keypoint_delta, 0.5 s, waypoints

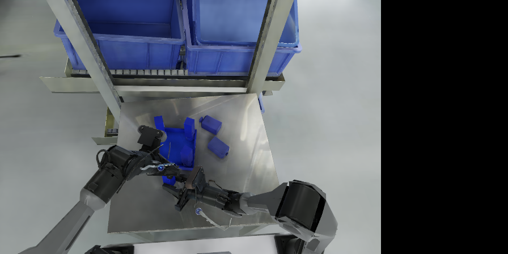R -83 778 230, -90 22 37, -43 -34 -84, 30. L -95 677 255, 28 91 32, -91 15 38, 62. Camera 849, -2 87 49, 100 2 0

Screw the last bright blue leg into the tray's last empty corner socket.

R498491502483469479510489529 L504518504500500500500500500
